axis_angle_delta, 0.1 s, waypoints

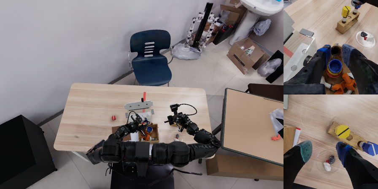R 308 -192 177, 42 12 -90, 34 -94 3, 36. L 261 -13 202, 51 -75 -41, -81 -58 5, 16. Camera -176 15 1324, 50 2 -86, 4 -100 1

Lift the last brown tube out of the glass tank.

right position: -3.2 3.9 0.0; rotation: 0.13 -0.82 0.56 17.0; gripper: 3.6
left position: -1.4 0.3 -1.8; rotation: -0.42 0.68 -0.60 0.9; gripper: 0.2
